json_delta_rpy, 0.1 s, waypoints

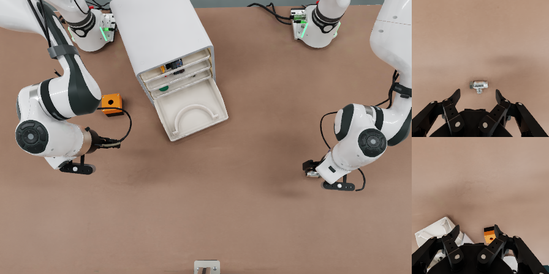R 578 -334 190, -27 2 -96, -10 -100 0, 90. L 653 427 57, -1 -1 -100, -10 -99 1, 90. Camera 865 30 1038, -34 -2 -94, 0 100 -2

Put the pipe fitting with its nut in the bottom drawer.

{"right": {"position": {"x": -0.4, "y": 0.1, "z": 0.1}, "rotation": {"roll": 0.0, "pitch": 0.2, "yaw": -0.1}}, "left": {"position": {"x": 0.0, "y": 0.2, "z": -44.3}, "rotation": {"roll": 0.6, "pitch": -0.5, "yaw": 2.1}}}
